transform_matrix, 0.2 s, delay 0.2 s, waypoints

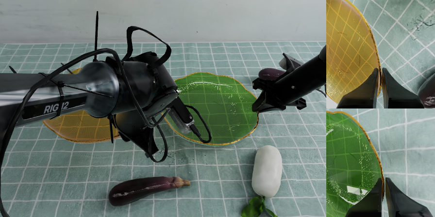R 481 -188 36, 27 45 -85, -2 -88 -47, 4. L 355 125 92, 36 28 -89, -70 -55 -46, 4. Camera 1 46 521, 70 0 -71, 0 -100 -1
right matrix: 0.964 -0.018 0.265 0.481 -0.139 -0.884 0.446 -0.188 0.226 -0.467 -0.855 0.036; gripper: 0.004
left matrix: 0.621 -0.698 0.357 0.355 -0.784 -0.553 0.282 0.125 0.001 -0.455 -0.890 0.092; gripper: 0.004

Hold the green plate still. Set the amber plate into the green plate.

right matrix: 0.964 -0.024 0.264 0.480 -0.142 -0.887 0.440 -0.188 0.223 -0.462 -0.858 0.037; gripper: 0.000
left matrix: 0.415 -0.819 0.397 0.356 -0.910 -0.373 0.183 0.061 -0.002 -0.437 -0.900 0.090; gripper: 0.000
